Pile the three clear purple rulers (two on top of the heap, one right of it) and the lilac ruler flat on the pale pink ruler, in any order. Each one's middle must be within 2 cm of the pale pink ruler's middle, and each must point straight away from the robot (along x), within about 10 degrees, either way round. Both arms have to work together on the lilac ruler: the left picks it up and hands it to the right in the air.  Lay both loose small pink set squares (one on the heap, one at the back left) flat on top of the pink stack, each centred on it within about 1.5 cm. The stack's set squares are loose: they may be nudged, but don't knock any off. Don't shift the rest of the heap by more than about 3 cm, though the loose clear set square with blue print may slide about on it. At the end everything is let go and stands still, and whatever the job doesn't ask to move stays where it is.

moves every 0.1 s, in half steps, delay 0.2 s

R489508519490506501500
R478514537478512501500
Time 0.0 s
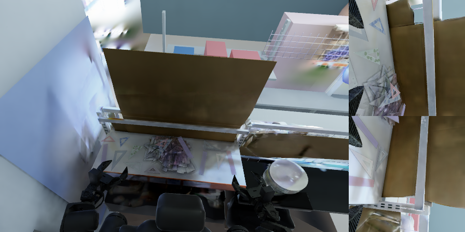C549 R595725358482523596598498519095e579750233 L435730372538527589592499461095e422748244

R449506565476512499486
R461484552486508499486e610474610
R457500556470514500489e673416595
R441520555450528501476e722354603
R407540557430536504480e726310656
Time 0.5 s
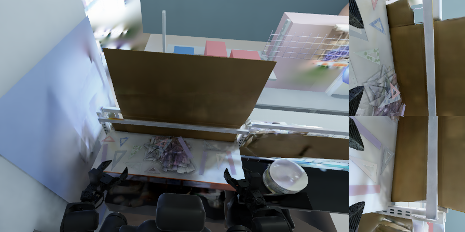C549 R588729367490537592599502510084e591751255 L435730372538527589592499461095e422748244

R388576536404550507467e711264709
R388618512378564504475e695170750
R419658480360574495481e646126759
R472694457347588480490e585106750
R535710450352594468495e547132704
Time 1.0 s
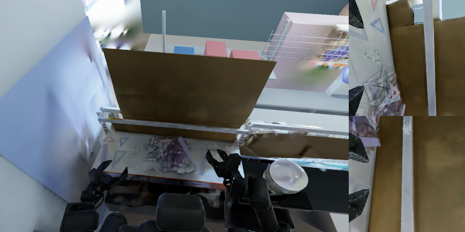C549 R554714382477537590597515519047e614733277 L435730372538527589592499461095e422748244

R584708452366596459500e517172665
R636690461385596452500e506226616
R667660473407592451500e502278576
R671614485433578453500e502332540
R640560495462556464500e503388516
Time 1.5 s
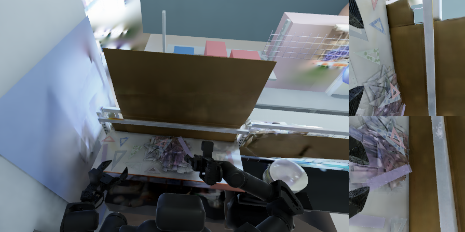C549 R532730378482573566598520504040e620702305 L435730372538527589592499461095e422748244

R572506506491524482500e502446502
R516492505
R502498502
hold
hold
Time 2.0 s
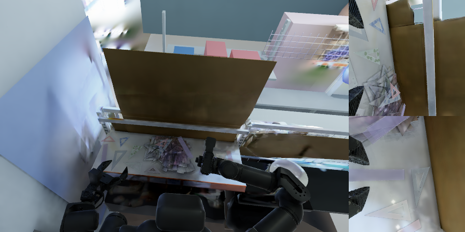C549 R551741376514587548596500473040e620684309 L435730372538527589592499461095e422748244

hold
R503514514
R505528528
R507548528
R507562522e492500508
R504556508e494494508
R504534504
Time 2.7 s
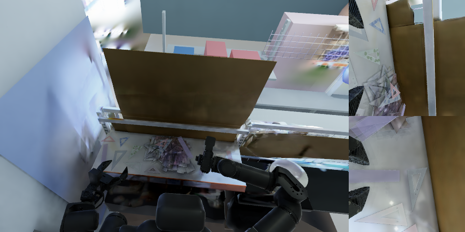C549 R552747381513587548596501473040e620685310 L435730372538527589592499461095e422748244

R500516502
R500512500
R500506500500502500478e498488504
R500504500500502500478e498486504
R498504498500498500483
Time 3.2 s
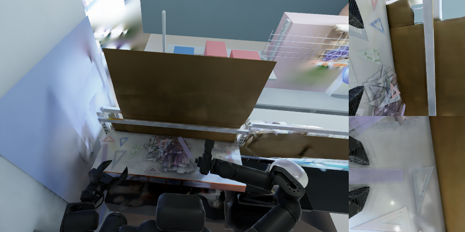C549 R553753382514587548596500472038e619685311 L435730372538527589592499461095e422748244

R500504496498498500492
R502502494498500500492
R502502496498500500492
R500490498
R500478498
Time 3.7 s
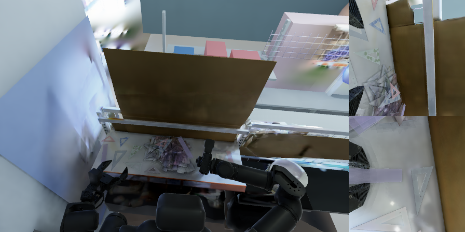C549 R553753382513586548596501473027e619683311 L435730372538527589592499461095e422748244

R502458502
R502444502
R500460504e498466500
R500484504e498476500
R502496500
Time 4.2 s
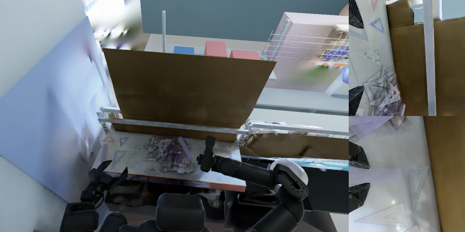C549 R553746382513587547596500473027e619680311 L435730372538527589592499461095e422748244

hold
hold
hold
hold
R520496501500498500490
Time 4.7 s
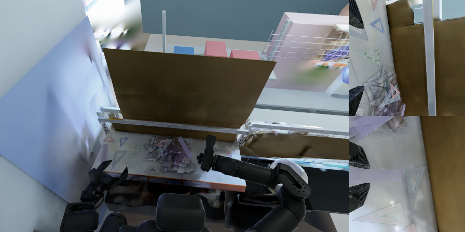C549 R553744382513587548596500473027e620677309 L435730372538527589592499461095e422748244

R540490502500494500490
R578484506502488500490
R605482509502482500490
R631486511502482500490
R639490513502480500490
R635504509502482500490
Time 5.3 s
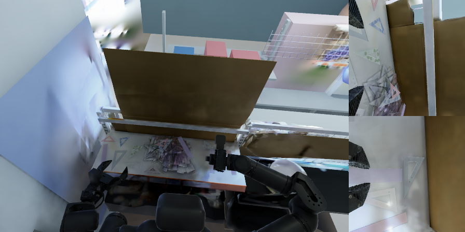C549 R567743382506587549599500488027e627676298 L435730372538527589592499461095e422748244

R623512508502484502490
R586528505500492502490
R556540505
R522544497
R510536495
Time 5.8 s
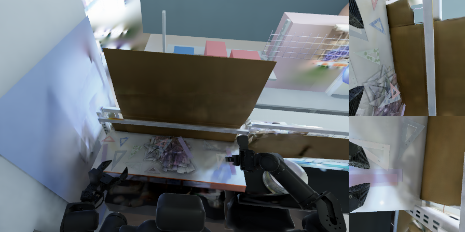C549 R593745384498586550600501503027e634677284 L435730372538527589592499461095e422748244

R504516498500500500516
R502506498500500500516
R502502500500500500513
R502502500500500500506
hold
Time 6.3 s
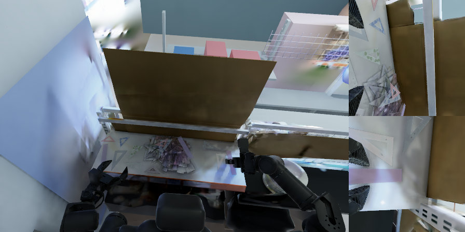C549 R596752384498587550600501503037e634678283 L435730372538527589592499461095e422748244

hold
hold
R498480500
R492460500
R465432514502494500500
R439420519502488500500
